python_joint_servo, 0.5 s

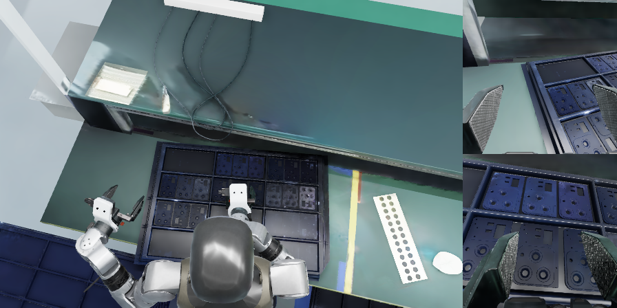R joints -17 -10 40 -30 46 47 -75, 274 -43 59, 85 -8 -53, -2 -99 11, 55. L joints 5 26 60 -33 -16 51 -72, 230 276 160, 88 -38 -27, -38 -92 6, 82. Camera -26 -8 1079, 38 0 -93, 0 -100 1
right.servo_j([-0.291, -0.168, 0.706, -0.529, 0.802, 0.823, -1.307])
right.gripper.move(0.055)
left.servo_j([0.080, 0.459, 1.040, -0.568, -0.281, 0.890, -1.254])
left.gripper.move(0.082)

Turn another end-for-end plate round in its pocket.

right.servo_j([-0.809, -0.862, 0.745, -0.546, 1.087, 1.431, -0.723])
